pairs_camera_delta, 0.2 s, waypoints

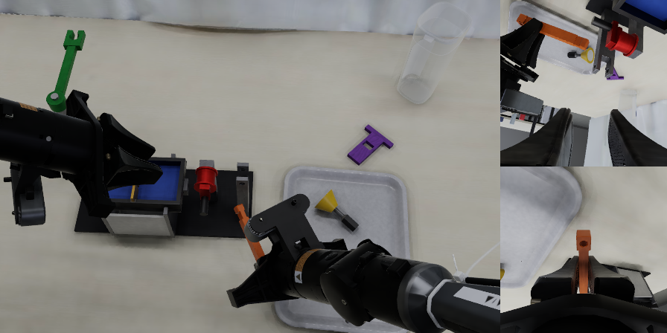R 23 137 698, -37 13 92, -86 32 -40, 10. L -122 -3 590, 71 20 68, -34 -75 57, 26. Camera 743, 0 -50 -86

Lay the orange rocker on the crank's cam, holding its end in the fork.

R: position x=-17 y=-21 z=-12 rotation rx=+11.4 ry=-5.2 rz=-8.7 grip=-10 | L: position x=+12 y=-3 z=+2 rotation rx=-1.8 ry=+3.1 rz=-1.7 grip=+1
